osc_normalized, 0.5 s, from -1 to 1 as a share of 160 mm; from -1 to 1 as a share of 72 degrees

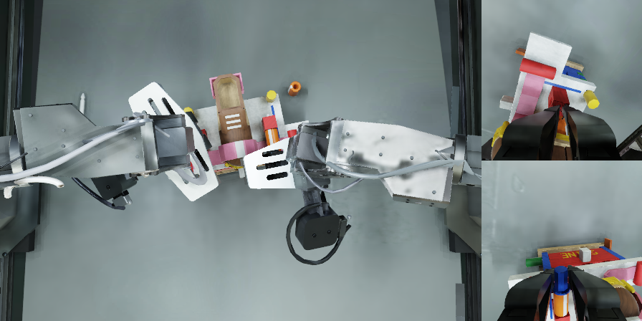R 59 -57 122, -5 21 -98, -17 96 22, 13. L 104 66 146, 16 -8 -98, 85 52 10, 0. Camera 24 -4 714, 7 0 -100, 0 -100 -1

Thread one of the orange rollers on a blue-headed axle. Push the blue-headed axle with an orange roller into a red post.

[0.022, -0.004, -0.001, 0.002, -0.003, -0.003, 1.00, 0.006, 0.000, -0.004, 0.001, -0.002, -0.001, 1.00]
